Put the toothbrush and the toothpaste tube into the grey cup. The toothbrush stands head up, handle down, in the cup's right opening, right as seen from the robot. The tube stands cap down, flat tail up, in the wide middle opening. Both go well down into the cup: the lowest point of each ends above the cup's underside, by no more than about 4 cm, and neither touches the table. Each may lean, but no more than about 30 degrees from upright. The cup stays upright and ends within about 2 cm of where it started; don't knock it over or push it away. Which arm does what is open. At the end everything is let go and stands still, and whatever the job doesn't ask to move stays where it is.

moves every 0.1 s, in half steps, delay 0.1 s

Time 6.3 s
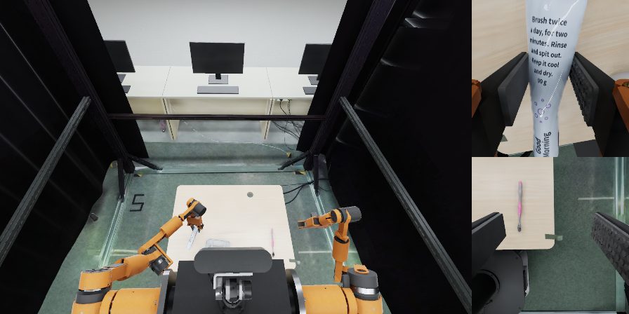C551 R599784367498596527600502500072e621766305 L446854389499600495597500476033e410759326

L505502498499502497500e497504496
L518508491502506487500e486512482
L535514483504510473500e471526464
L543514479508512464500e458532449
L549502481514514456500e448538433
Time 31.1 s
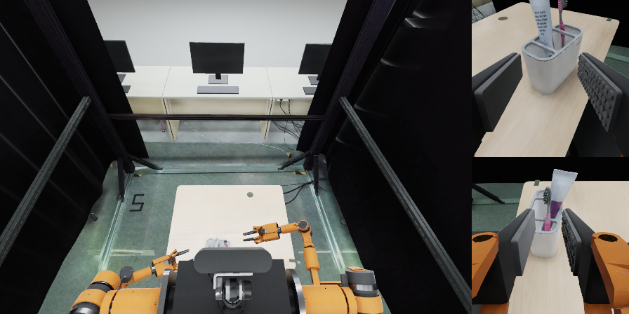C551 R519818365412547498498500600025e598775290 L446828344579540546551500414048e365762237

done
